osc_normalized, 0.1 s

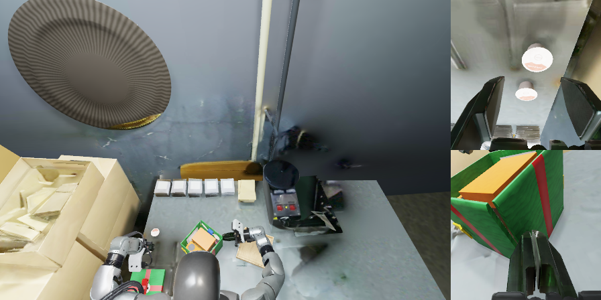R 290 -57 67, 3 96 -28, 94 -12 -32, 0. L 259 287 70, 24 -3 -97, 6 100 -1, 55. Camera -50 -46 1071, 66 -4 -75, -4 -100 1

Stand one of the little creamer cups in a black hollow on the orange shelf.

[0.000, 0.000, 0.000, 0.000, 0.000, 0.000, 1.00, 0.005, -0.003, -0.017, 0.003, 0.005, -0.001, -0.38]
